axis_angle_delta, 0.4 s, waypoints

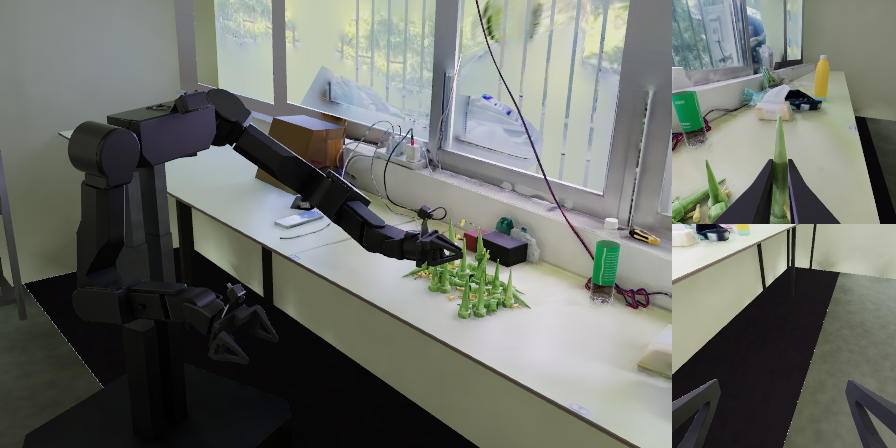R 560 -229 47, 94 0 -34, 0 -100 -2, 99. L 818 215 160, 100 0 5, 0 -100 -1, 11. Base. Camera 1425 -1320 829, -49 80 -34, 85 53 0

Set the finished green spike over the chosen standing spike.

right position: 0.0 0.0 0.0
left position: 0.4 0.0 -0.6; rotation: -0.89 0.11 0.45 0.1; gripper: 0.0
base: 0.0 0.0 0.0
